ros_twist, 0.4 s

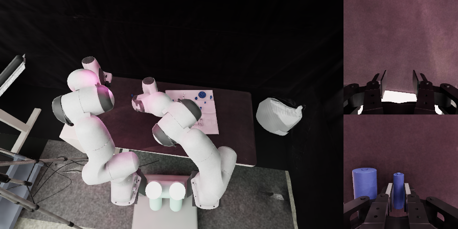R 498 120 39, -1 -1 -100, -6 100 -1, 13. L 569 462 121, 1 0 -100, -100 -5 -1, 36. Camera -163 -20 1209, 47 0 -88, 3 -100 2

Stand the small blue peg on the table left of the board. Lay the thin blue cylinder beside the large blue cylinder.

right_twist: {linear: {x: 0.002, y: 0.000, z: -0.020}, angular: {x: 0.00, y: 0.00, z: 0.00}}
right_gripper: {position: 0.000}
left_twist: {linear: {x: -0.002, y: 0.000, z: 0.000}, angular: {x: 0.00, y: 0.01, z: 0.02}}
left_gripper: {position: 0.036}
